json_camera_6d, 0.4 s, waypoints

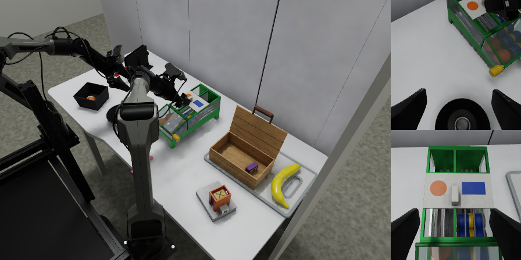R -59 -130 1037, 53 12 84, 67 54 -50, 82. L -271 -192 1069, 63 47 62, 14 72 -68, 80. Camera 836, 0 -69 -73
{"right": {"position": [-0.059, -0.130, 1.037], "rotation": [0.517, -0.831, -0.206, 0.673, 0.544, -0.502], "gripper": 0.082}, "left": {"position": [-0.271, -0.192, 1.069], "rotation": [0.762, -0.519, -0.387, 0.140, 0.715, -0.684], "gripper": 0.080}}

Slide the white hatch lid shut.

{"right": {"position": [-0.028, -0.126, 1.078], "rotation": [0.521, -0.830, -0.198, 0.668, 0.541, -0.511], "gripper": 0.068}, "left": {"position": [-0.271, -0.192, 1.069], "rotation": [0.763, -0.519, -0.386, 0.140, 0.715, -0.685], "gripper": 0.080}}
